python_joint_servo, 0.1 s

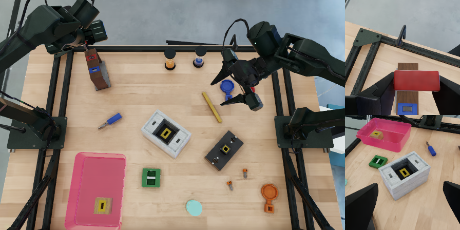R joints -29 67 66 -45 -41 -37, 56 -143 272, -30 77 -56, 93 36 -1, 65. L joints 48 85 82 -71 -26 -57, 274 307 224, 50 16 -85, 30 -95 -1, 34. Camera -226 -8 932, 31 0 -95, 0 -100 -1
right.servo_j([-0.505, 1.176, 1.144, -0.789, -0.717, -0.639])
right.gripper.move(0.065)
left.servo_j([0.844, 1.480, 1.432, -1.234, -0.461, -0.989])
left.gripper.move(0.034)

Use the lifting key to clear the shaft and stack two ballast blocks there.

right.gripper.move(0.066)
left.servo_j([0.844, 1.479, 1.420, -1.224, -0.462, -0.995])
left.gripper.move(0.000)
